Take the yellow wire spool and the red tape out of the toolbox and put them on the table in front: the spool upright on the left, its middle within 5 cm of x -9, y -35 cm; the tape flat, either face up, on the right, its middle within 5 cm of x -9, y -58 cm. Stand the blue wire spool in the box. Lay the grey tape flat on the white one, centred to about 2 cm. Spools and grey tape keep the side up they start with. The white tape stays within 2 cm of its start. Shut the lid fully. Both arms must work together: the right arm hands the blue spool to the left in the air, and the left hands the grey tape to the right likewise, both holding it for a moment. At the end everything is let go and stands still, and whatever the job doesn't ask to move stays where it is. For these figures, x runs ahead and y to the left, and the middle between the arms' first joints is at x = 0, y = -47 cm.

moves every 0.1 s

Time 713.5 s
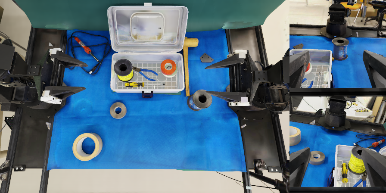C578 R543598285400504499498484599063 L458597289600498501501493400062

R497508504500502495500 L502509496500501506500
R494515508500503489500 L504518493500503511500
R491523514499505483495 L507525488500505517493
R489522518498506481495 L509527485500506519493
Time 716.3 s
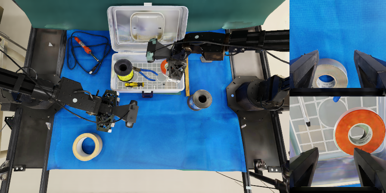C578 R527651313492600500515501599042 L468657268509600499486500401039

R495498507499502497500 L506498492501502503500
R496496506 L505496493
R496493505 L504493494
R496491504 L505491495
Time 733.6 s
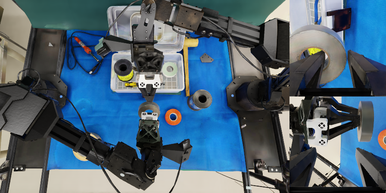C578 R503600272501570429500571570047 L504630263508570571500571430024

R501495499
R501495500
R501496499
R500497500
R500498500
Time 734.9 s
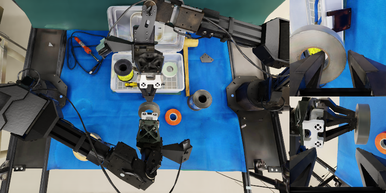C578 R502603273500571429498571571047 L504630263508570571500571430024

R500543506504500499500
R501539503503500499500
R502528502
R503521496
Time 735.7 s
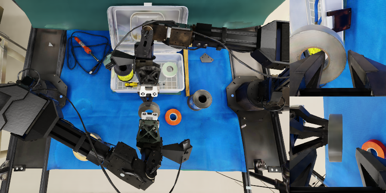C578 R502618272498573432498568573047 L504630263508570571500571430024

R503511491
R503510492
R503510492
R503511492
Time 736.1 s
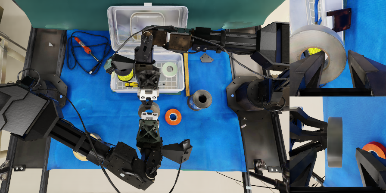C578 R502620270498573432498568573047 L504630263508570571500571430024

R504509493
R504506495
R503505496
R503504496
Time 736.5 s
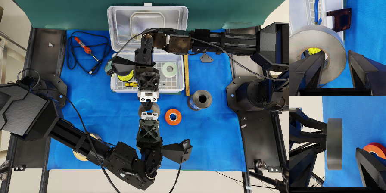C578 R502621270498573432498568573047 L504630263508570571500571430024

R503504496500499498460
R503504497500499498460
R503504498500499499465
R502503499500499499482
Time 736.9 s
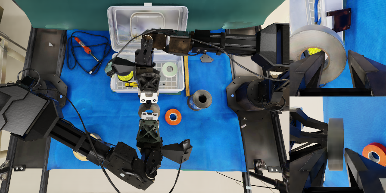C578 R502621269499573432498568573019 L505630263508570571500571430024

R502503499500499499482
R502503499500499499482
R502503499
R501503499
R501503499
R501503499
R501502499
hold
hold
hold
R501502500
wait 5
L500499500500500500517
L499500500500500500517
L500499500500500500514
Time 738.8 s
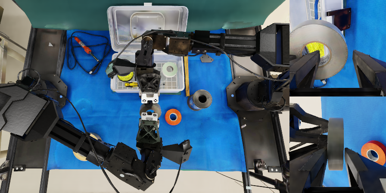C578 R503622269500573432498568573019 L504630263508570571500571430036

R498499499
R497498498
R498499498
R498498498
R498498499 L500492493
R498498499 L501484483
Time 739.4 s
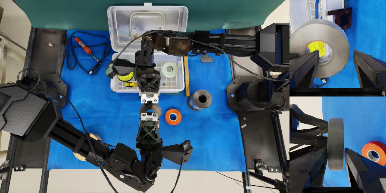C578 R503622268500573431498569573019 L504628262507570571501571430038

L492479476496501500500
R499500502 L483477472493502499500
R499501504 L485481477493502499500
R501501508501497500490 L476485486489502498500
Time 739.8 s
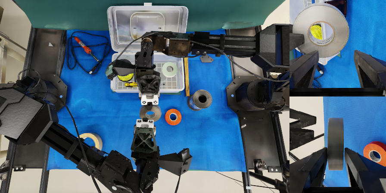C578 R503622268501573432497568573019 L500623257506574567501567426039

R503502512501492500490 L467491494485502498500
R503502513501490501490 L463493497484502498500
R505502519501486502490 L468497498487502499500
R507503523501482502490 L473502498489502500500
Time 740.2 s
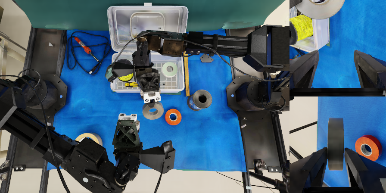C578 R505624271511574433486568572019 L489620256509584554502554416039

R508504526501479502490 L475503499490502500500
R509503527500478502490 L476503499490502499500
R509504527500478502490 L479503501489501499500
R510504526501478501490 L481504502489501500500
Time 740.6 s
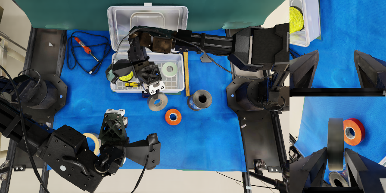C578 R509627279528574439466567566019 L482620257510589544502544410039

R510504526501478501490 L485506505490501500500
R510504527501478501490 L487507506490501500500
R510503526501478502490 L488508506490501500500
R511503528501478502490 L488509506490501501500
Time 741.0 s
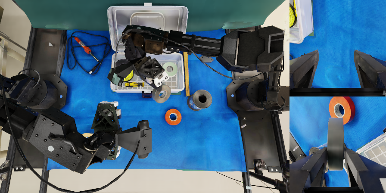C578 R512629285541575448450567556019 L478620259511593534503534406039

R511503527501478501490 L490510507490502501500
R511504528501478501490 L492511508490502501500
R511504528502478501490 L493511508490502500500
R511503527502478501490 L493512508490501501500
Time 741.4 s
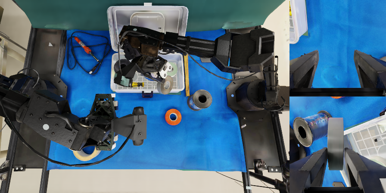C578 R517632295554576463434565537019 L475622263512597522503522403039

R511503527502478501490 L494512508490501500500
R511504526502478501490 L494512508490502500500
R511504525502478500490 L494513508490502500500
R513504525502478499490 L495513509489502501500
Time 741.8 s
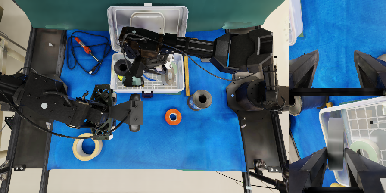C578 R520634304560577480425564518019 L474624267513599511502511401039

R513504524502477500490 L495514508489501501500
R513503524502477500490 L495513509490501501500
R511499523502479502490 L496510504493501501500
R510495520502482502490 L497509499496501501500
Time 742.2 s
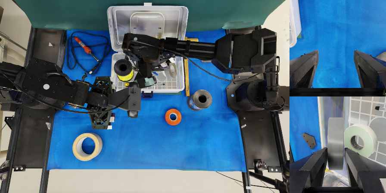C578 R524639311564577496423564498019 L473626271514599502503502400039

R509494518502486502490 L499507496
R506493512502491501490 L499506495
R505492510502492502490 L499507496
R506492509502492501490 L499507496
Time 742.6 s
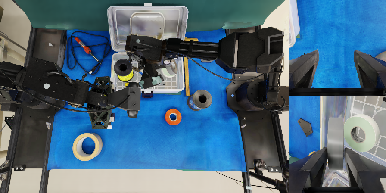C578 R525640315563577505423563489019 L472627271514599501502501400039

R506492509501492501490 L499506496
R506493510501492501490 L499504497
R506493510501492502490 L500503498
R506492510502493502490 L500503499
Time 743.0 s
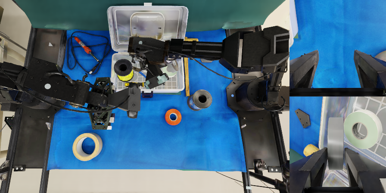C578 R526641317562578510424563482019 L472627271513599501502500400039

R504491507502496501490 L500502500
R503491505
R502491503
R503491503
R502492502
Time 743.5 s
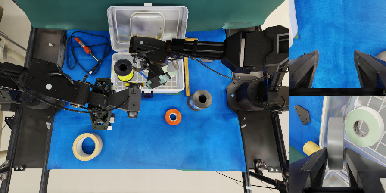C578 R527640318561578512425563480019 L472628271513599501502500400039

R502492503
R502492502
R501495501
R501497500
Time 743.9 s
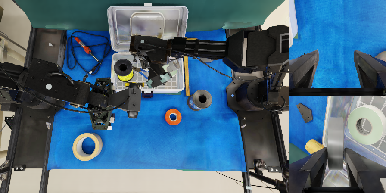C578 R527639319561578513424563480019 L472628271513599501502500400039

hold
hold
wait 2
R501508500
R502515501
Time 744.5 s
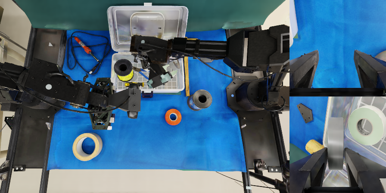C578 R528639319561578513425563480019 L472628271513599501502500400039

R503525501
R504531501
R502527501
R501523500
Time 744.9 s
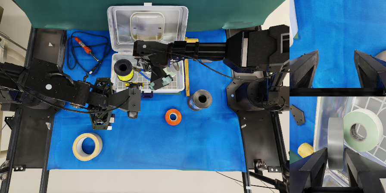C578 R528645319560579514424562480019 L472628271513599501501500400039

R501517501
R501513501
R502510501500501498514
R502510500500501498512
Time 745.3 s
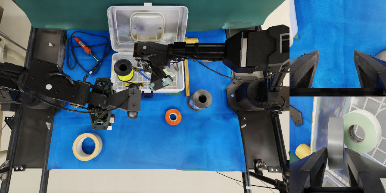C578 R528647319560579514424561479024 L472628271513599501501500400039

R501511500500501499524
R499512500500501499515
R496516499500501500519
R492520498499501502512
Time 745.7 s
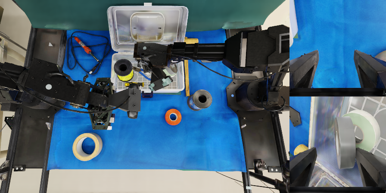C578 R528648319559580514423560479050 L472628271513599501501500400039

R489525498498501506514
R487528497497501509508
R488525497498501507506
R489521497498501506500
